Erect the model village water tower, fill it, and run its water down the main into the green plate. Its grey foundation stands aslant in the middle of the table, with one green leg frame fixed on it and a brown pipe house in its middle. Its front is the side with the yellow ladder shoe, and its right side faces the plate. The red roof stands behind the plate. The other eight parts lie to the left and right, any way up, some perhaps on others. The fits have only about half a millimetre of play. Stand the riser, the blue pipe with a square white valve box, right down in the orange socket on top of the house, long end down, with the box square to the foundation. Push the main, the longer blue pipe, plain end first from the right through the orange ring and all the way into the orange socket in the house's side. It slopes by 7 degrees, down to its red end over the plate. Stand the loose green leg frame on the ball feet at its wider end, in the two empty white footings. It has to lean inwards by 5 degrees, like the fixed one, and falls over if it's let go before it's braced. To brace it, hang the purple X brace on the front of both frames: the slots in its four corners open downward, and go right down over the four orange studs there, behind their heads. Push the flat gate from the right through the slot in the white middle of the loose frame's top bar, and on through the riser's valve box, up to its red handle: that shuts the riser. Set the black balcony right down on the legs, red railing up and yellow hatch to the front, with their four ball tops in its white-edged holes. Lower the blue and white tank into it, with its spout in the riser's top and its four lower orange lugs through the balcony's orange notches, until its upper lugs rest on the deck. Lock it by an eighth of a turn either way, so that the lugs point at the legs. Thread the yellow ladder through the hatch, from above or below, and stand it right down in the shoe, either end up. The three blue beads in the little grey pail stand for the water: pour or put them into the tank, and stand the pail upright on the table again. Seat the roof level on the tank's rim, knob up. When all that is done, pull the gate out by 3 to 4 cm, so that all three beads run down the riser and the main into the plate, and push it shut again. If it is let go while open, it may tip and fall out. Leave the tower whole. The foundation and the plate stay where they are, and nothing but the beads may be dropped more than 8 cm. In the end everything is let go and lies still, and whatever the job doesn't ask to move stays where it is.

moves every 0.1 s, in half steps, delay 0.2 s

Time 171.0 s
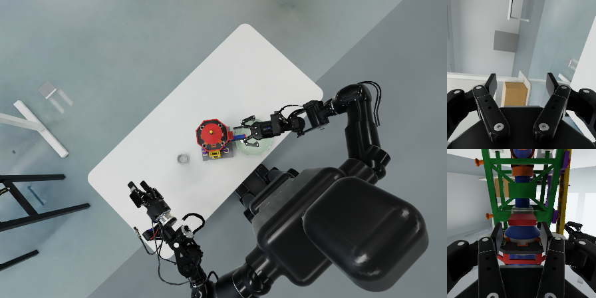C584 R510750287402516487513499401050e613695313 L416714239433519571474403501070e485711137

R476504496e501526490
R478500498e509526487
R484502500
R486502497
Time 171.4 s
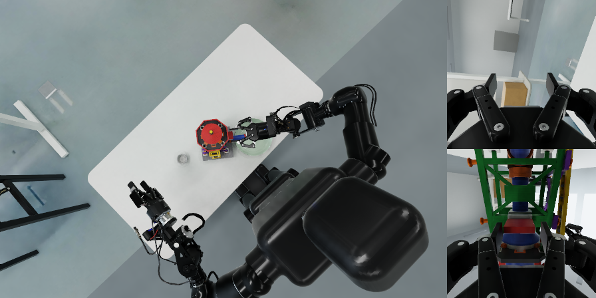C584 R506750286402516487513499401050e612698312 L416714239433519571474403501070e485711137

R486502497
R486502499
R486502499e505518489
R492500499500500500460e509516491
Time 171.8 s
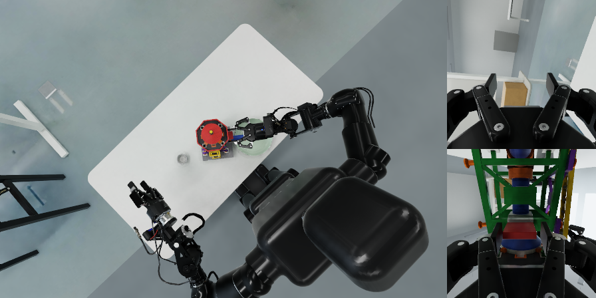C584 R503751286402516487513499401050e611701310 L416714239433519571474403501070e485711137

R498500500500500500460
R500500500500500500461
R500500500500500500464
R500500500500500500464
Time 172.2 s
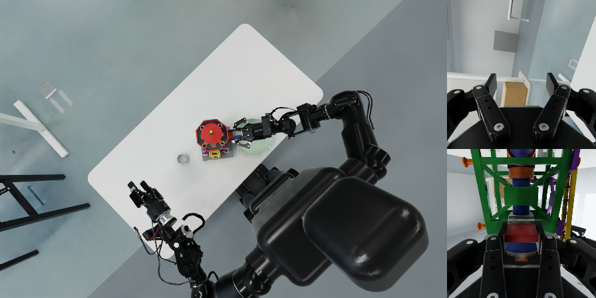C584 R502751286402516487513499401037e612703310 L416714239433519571474403501070e485711137

R500500500500500500464
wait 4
R506500499500500500508
R512500501
R512500501
R512500501
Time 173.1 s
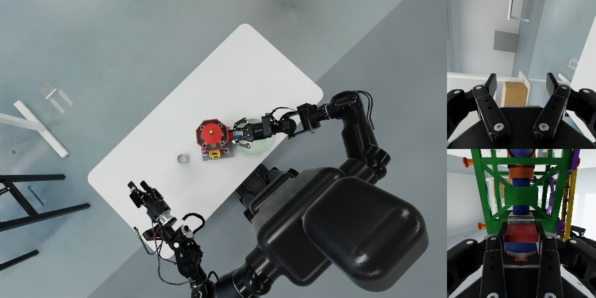C584 R503751286402516487513499401037e612703309 L416714239433519571474403501070e485711137

R514500501e521506494
R512500501e523508492
R514500501
R514500501
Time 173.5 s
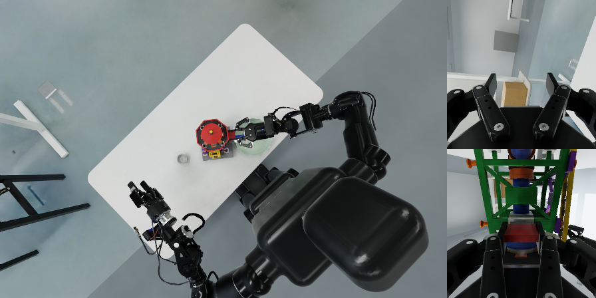C584 R505751286402516487513499401037e615703309 L416714239433519571474403501070e485711137

R512500501
R512500501
R514500501
R512500501e519504492
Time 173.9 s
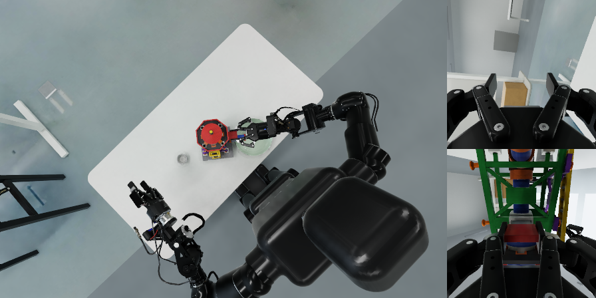C584 R507751287402516487513499401037e617703309 L416714239433519571474403501070e485711137

R512500501e519506492
R514500503
R512500501
R506498499
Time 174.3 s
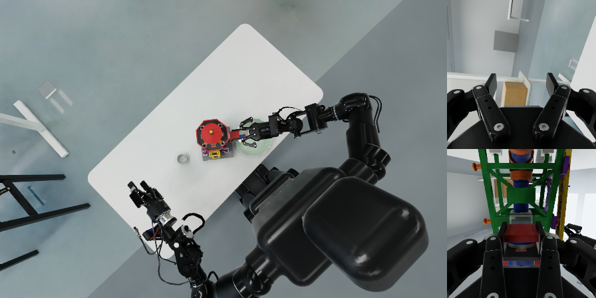C584 R510751287402516487513499401037e620703308 L416714239433519571474403501070e485711137

hold
hold
hold
hold
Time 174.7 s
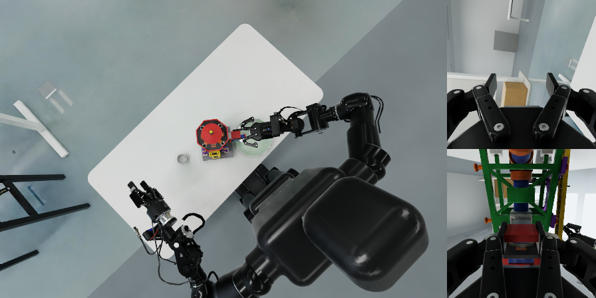C584 R511751287402516487513499401037e621703308 L416714239433519571474403501070e485711137

hold
hold
hold
hold
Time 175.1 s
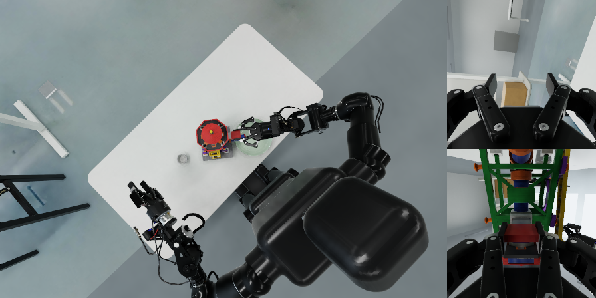C584 R511751287402516487513499401037e621703308 L416714239433519571474403501070e485711137

hold
hold
hold
hold
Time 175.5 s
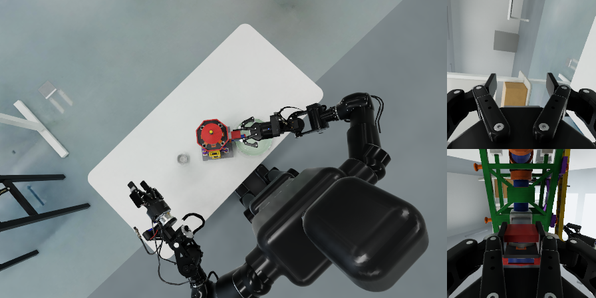C584 R511751287402516487513499401037e621703308 L416714239433519571474403501070e485711137

hold
hold
hold
hold
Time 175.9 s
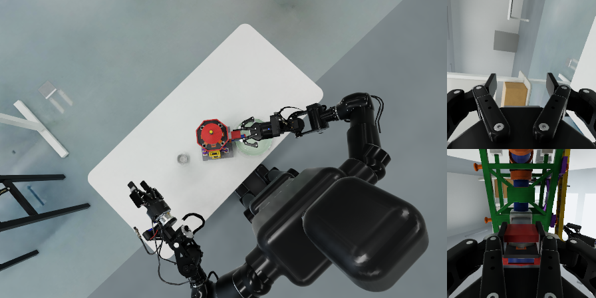C584 R511751287402516487513499401037e621703308 L416714239433519571474403501070e485711137

hold
hold
hold
hold
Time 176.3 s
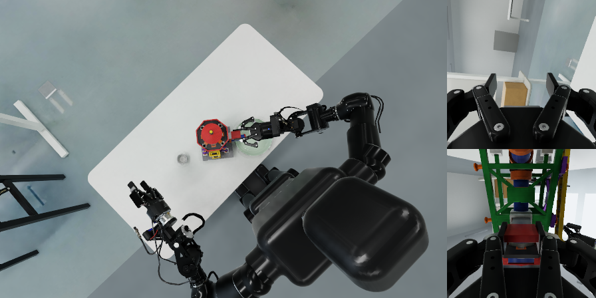C584 R511751287402516487513499401037e621703308 L416714239433519571474403501070e485711137

R494500501
R490498499
R488496499
R484496500
R482496498
R484498498
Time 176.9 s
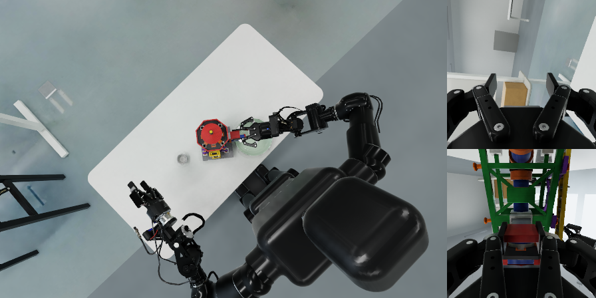C584 R509751287402517487513499401037e620703308 L416714239433519571474403501070e485711137

R486498497
R484498498
R484498500
R484498500e495512494
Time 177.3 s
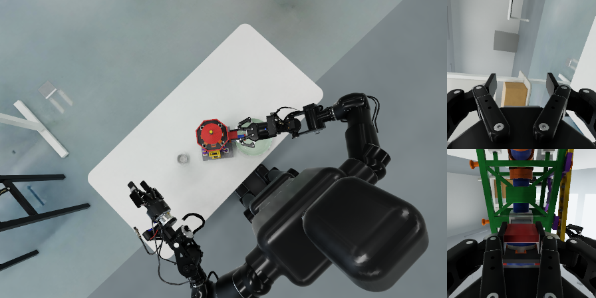C584 R506751286402517487513499401037e618704308 L416714239433519571474403501070e485711137

R484498498e495512494
R486498499
R488498499
R490498499
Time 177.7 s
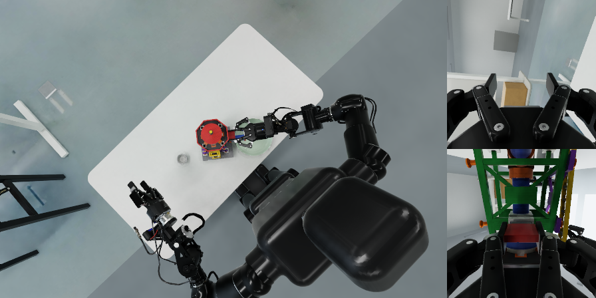C584 R504751286402517487513499401037e617705307 L416714239433519571474403501070e485711137

R490498499
R490498499
R490498499
R490498499
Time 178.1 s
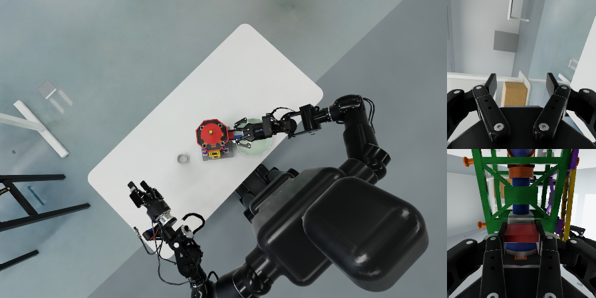C584 R502751286402517487513499401037e616706307 L416714239433519571474403501070e485711137

R492498499
R500500500
hold
hold
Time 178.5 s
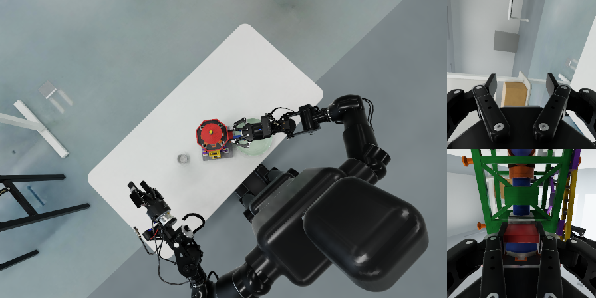C584 R502751286402517487513499401037e615706307 L416714239433519571474403501070e485711137

hold
R498500500500500500518
R500500500500500500518
R500500502500500500512
hold
R511498505
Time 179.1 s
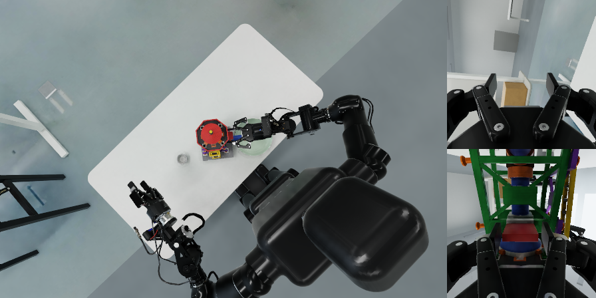C584 R502751286402516487513499401054e616706307 L416714239433519571474403501070e485711137

R521496506
R541494508
R557492508
R566484534488512499500
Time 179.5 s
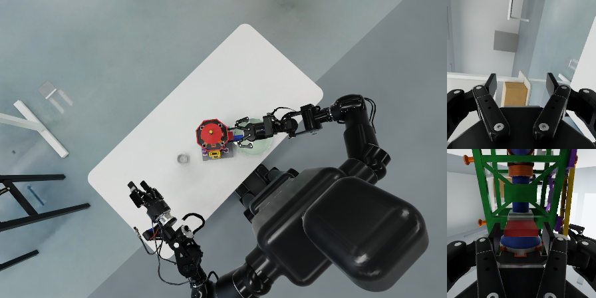C584 R505750286402516487513499401054e618705307 L416714239433519571474403501070e485711137

R568474556474524499500
R557462587458538502500
R547454606446548505500
R540448615447550509500e552480481
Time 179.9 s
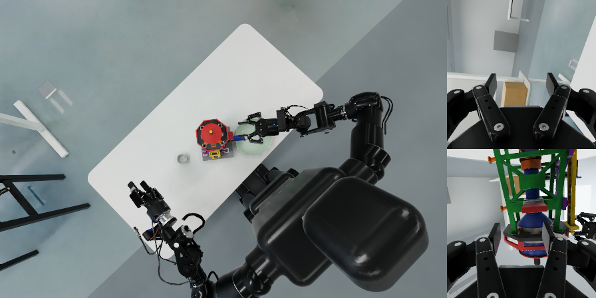C584 R518744297401514500497480402054e630699307 L416714239433519571474403501070e485711137

R537444613449548511500e548484479
R540446615447548515500
R539444613447546517500
R543446610444546520500
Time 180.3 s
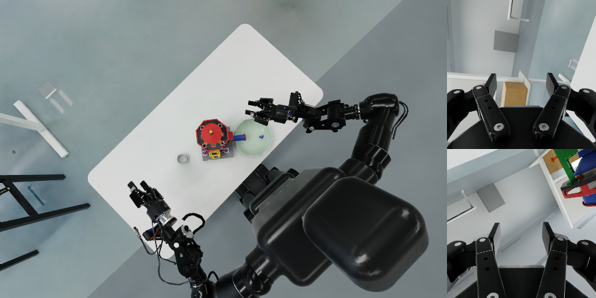C584 R524734318405512527471447420054e638694304 L416714239433519571474403501070e485711137

R547446608440546524500
R552452597446544527500
R553452591455540529500e524490483
R550460577466534523500e520496484
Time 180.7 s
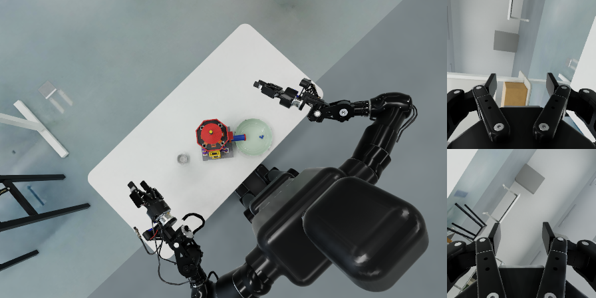C584 R534722344418516555462413468054e644689302 L416714239433519571474403501070e485711137

R547466566474530521500
R537474551481524516500
R530478541489518513500
R521486528493512509500
